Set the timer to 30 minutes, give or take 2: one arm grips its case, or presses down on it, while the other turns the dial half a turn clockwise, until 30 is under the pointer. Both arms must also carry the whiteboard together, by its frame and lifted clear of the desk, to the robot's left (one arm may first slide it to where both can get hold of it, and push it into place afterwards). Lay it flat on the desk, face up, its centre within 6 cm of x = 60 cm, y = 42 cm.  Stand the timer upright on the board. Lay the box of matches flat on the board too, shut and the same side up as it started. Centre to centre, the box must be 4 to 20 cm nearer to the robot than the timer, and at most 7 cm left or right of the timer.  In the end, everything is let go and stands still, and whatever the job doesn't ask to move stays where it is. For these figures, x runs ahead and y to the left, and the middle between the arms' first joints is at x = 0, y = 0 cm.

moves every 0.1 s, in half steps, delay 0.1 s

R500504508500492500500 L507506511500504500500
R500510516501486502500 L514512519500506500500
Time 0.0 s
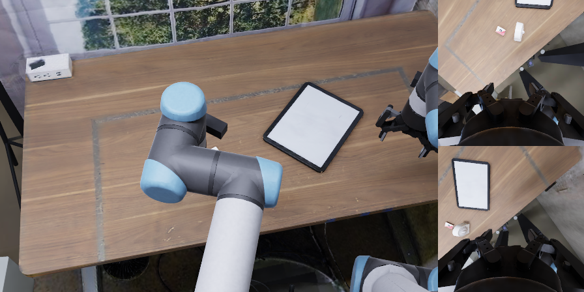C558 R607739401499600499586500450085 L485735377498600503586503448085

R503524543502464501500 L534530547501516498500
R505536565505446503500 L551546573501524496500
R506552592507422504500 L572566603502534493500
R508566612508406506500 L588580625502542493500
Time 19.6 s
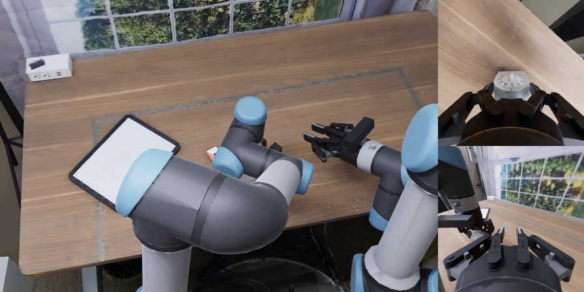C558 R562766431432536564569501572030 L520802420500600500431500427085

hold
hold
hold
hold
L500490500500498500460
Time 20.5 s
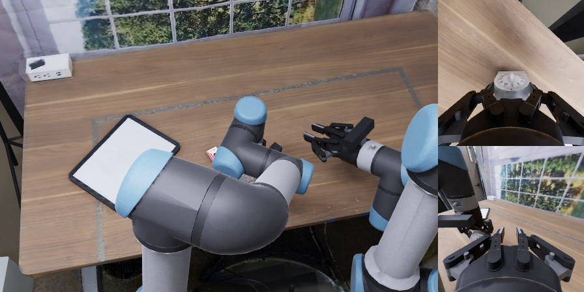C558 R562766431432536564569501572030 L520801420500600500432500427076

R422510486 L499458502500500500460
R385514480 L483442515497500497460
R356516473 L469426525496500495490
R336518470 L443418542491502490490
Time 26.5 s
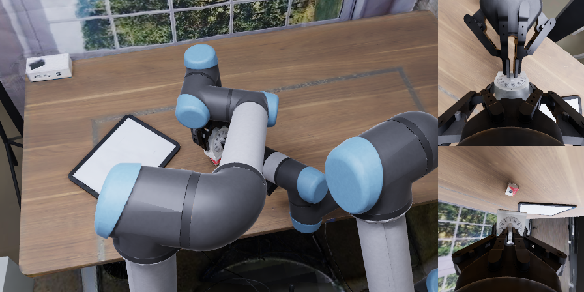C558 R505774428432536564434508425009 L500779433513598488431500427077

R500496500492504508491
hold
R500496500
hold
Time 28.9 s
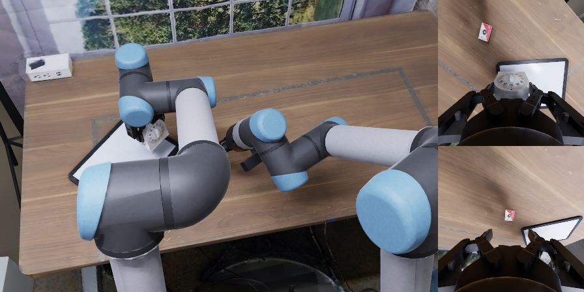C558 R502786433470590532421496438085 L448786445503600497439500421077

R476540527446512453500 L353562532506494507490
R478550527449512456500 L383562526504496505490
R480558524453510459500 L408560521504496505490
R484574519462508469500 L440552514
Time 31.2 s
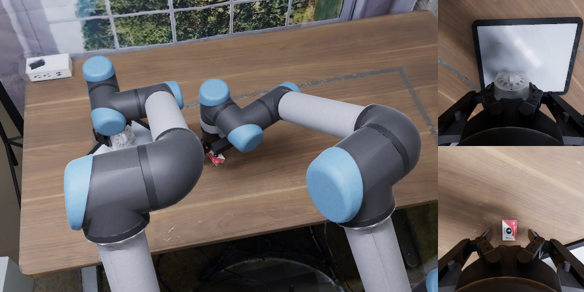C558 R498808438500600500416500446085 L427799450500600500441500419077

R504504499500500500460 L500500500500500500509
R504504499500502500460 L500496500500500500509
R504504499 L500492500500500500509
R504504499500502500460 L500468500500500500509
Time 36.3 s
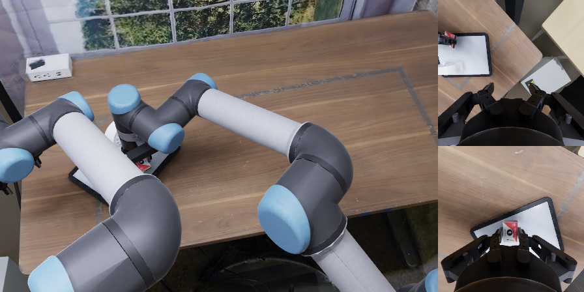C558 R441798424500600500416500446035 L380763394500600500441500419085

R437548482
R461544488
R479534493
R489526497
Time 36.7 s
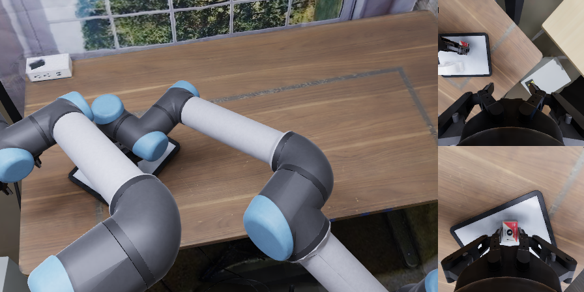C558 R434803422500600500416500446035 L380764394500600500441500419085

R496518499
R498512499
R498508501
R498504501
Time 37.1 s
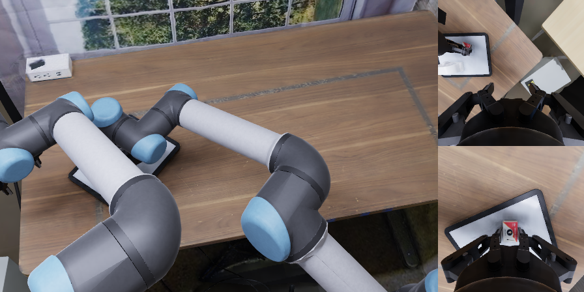C558 R434805422500600500416500446035 L380764394500600500441500419085

R498504501
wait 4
R499502498498500501518
R499502498498500501518
R501502498498500501518
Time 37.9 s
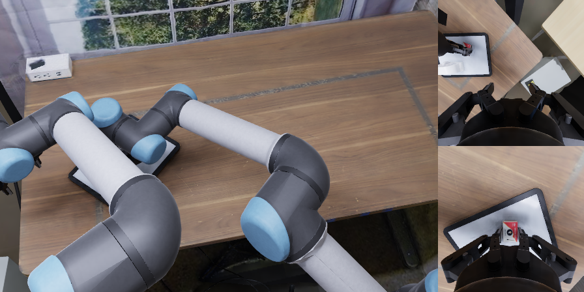C558 R433806422500600500416500446035 L380764394500600500441500419085

R502502499500500500518
R502500501500500500518
hold
hold
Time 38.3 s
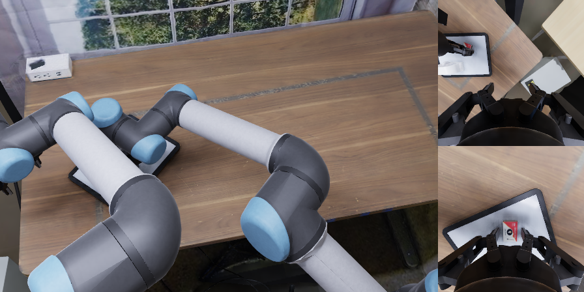C558 R433806422500600500416500446052 L380764394500600500441500419085

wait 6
R501490502
R498484501
R502464499
R506446498
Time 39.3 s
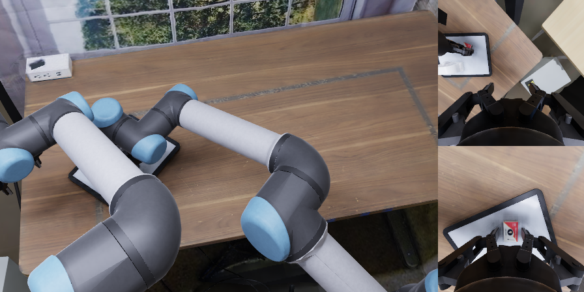C558 R434805422500600500416500446053 L380764394500600500441500419085

R526418497
R544398494
R576384492
R602376487
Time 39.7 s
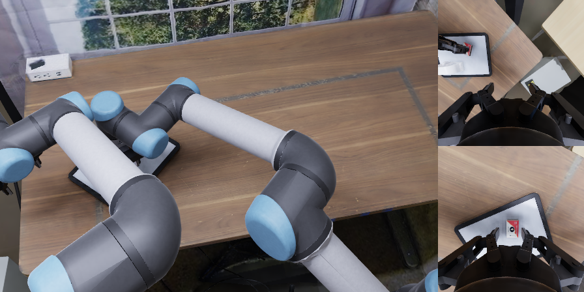C558 R437795422500600500416500446053 L380764394500600500441500419085

R614380485
R618388484
R598410488
R580430489
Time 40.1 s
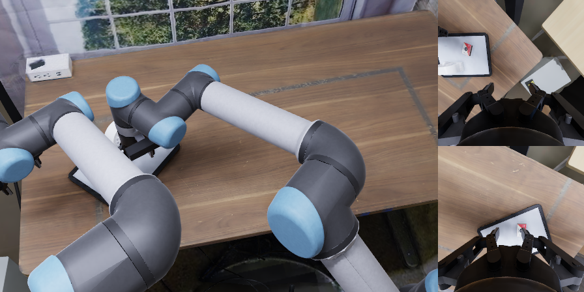C558 R449783420500600500416500446053 L381764394500600500441500419085

R552454494
R530472496
R516486498
R508492498
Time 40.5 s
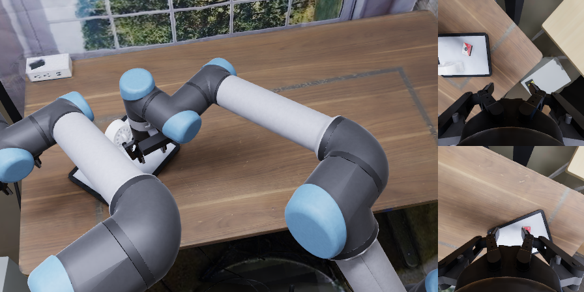C558 R457776419500600500416500446053 L381764394500600500441500419085

R504496499
hold
hold
hold
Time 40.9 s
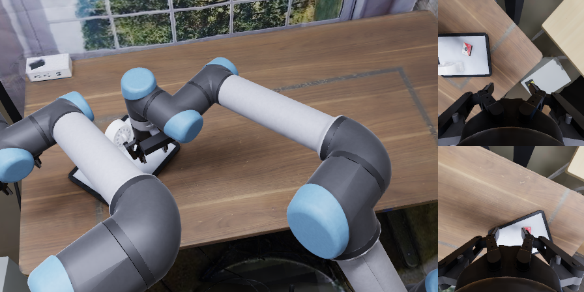C558 R457776419500600500416500446053 L381764394500600500441500419085

hold
hold
hold
hold
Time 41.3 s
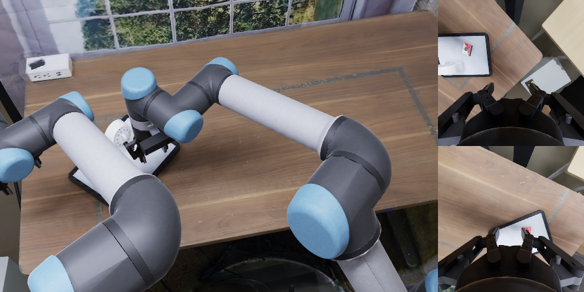C558 R457776419500600500416500446053 L381764394500600500441500419085

hold
hold
hold
hold
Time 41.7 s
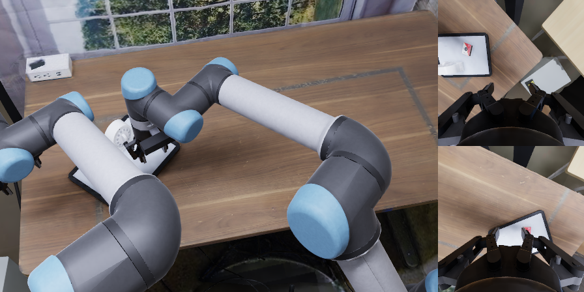C558 R457776419500600500416500446053 L381764394500600500441500419085

hold
hold
hold
hold
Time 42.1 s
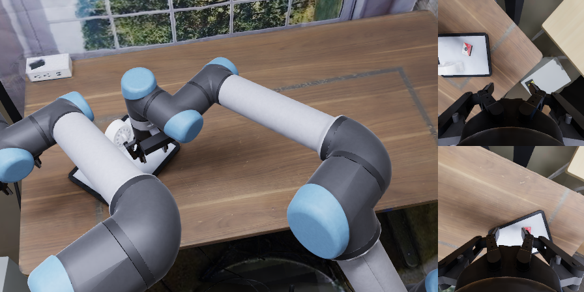C558 R457776419500600500416500446053 L381764394500600500441500419085

done
